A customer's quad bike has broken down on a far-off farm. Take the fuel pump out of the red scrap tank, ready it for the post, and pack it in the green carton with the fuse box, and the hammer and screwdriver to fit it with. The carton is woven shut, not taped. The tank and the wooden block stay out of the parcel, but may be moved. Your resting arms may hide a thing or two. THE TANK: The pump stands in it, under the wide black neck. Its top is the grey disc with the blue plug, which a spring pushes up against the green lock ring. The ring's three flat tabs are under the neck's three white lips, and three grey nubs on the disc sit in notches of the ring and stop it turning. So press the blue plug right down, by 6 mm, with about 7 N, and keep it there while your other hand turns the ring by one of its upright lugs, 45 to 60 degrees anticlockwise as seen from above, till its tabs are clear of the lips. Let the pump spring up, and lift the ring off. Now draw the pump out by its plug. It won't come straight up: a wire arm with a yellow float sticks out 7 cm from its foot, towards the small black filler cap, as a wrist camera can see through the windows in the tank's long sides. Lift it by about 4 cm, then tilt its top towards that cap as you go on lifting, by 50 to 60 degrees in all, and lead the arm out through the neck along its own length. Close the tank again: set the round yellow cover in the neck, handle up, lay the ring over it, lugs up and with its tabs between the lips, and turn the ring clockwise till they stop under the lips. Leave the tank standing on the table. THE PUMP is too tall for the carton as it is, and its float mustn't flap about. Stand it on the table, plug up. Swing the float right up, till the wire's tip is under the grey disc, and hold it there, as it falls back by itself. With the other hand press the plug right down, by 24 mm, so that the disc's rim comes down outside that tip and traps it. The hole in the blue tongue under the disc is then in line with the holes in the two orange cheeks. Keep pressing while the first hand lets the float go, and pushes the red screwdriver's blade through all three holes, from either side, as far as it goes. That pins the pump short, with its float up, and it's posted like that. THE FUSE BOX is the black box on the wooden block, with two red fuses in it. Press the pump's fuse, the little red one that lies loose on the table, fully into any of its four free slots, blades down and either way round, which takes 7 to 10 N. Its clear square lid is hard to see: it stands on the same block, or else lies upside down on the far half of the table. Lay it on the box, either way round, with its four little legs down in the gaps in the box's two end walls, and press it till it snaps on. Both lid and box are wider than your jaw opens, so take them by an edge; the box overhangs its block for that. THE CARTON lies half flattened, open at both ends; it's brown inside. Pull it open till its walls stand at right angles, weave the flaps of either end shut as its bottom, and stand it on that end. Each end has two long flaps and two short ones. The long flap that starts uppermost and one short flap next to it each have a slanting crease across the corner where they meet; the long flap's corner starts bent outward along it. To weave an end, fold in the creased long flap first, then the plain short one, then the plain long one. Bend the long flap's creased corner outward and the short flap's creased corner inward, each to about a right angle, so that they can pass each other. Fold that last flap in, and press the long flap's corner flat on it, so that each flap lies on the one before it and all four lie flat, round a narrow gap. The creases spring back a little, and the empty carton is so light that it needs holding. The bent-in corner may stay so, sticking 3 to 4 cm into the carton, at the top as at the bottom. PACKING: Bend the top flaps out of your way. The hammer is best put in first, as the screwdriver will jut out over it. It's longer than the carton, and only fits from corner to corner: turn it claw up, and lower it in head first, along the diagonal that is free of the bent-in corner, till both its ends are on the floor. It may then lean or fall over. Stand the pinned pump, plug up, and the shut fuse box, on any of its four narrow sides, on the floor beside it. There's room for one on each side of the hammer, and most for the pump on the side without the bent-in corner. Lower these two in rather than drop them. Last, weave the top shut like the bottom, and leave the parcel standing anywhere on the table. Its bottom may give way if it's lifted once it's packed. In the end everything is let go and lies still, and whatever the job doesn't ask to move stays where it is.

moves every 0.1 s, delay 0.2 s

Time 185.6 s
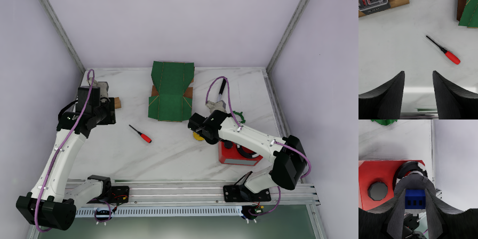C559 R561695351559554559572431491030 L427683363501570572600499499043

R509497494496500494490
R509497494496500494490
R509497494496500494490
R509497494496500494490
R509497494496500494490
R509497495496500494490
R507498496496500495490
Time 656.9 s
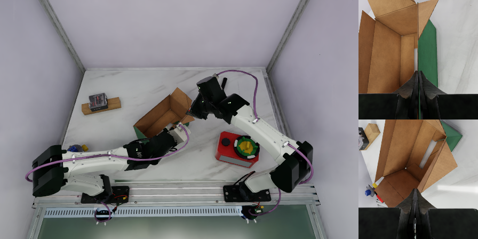C559 R509683368461573557577559477000 L492699352545540580565547440002

L499504498
L499504498
L499504498
L499504498
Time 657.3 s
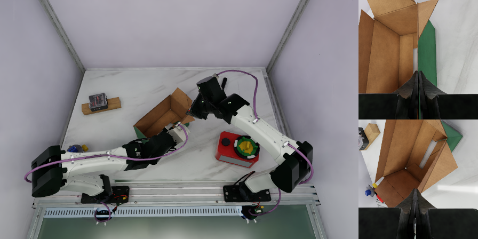C559 R509683368461573557577559477000 L492699352546541579565545439002

L499504498
L499504498
L498504498
L498504499
L498504499
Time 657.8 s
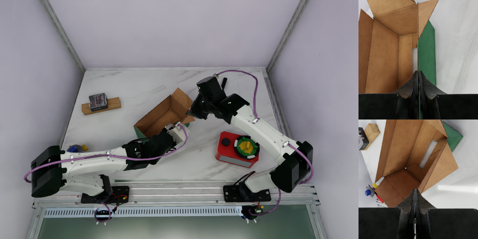C559 R509683368461573557577559477000 L492699352546541579565545439002

L498504499
L498504499
L501503496
L503501492
L505501490
L506500489500499501498
L505500490
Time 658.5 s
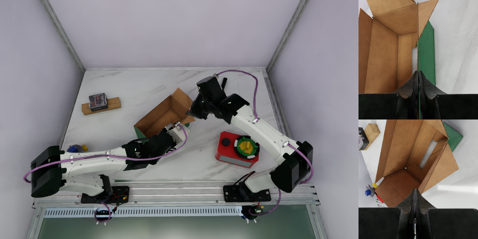C559 R509683368461573557577559477000 L492699351547541578565544438002

L504499492
L504498494
L505497495501498501498
L504496497
